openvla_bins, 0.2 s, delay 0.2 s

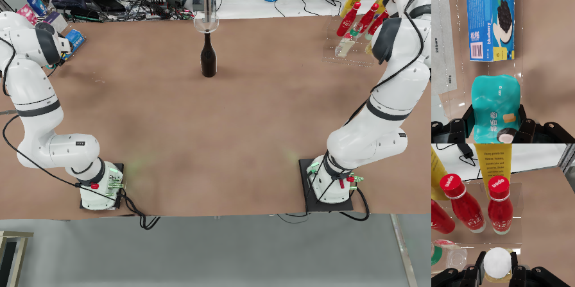R 835 -556 1199, 10 -14 99, 99 13 -8, 36. L -884 -450 1336, -49 8 87, 74 56 37, 57. Camera 1158, -1 -37 -93

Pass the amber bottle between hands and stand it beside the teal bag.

128 128 128 128 128 128 0 128 128 128 128 128 128 158
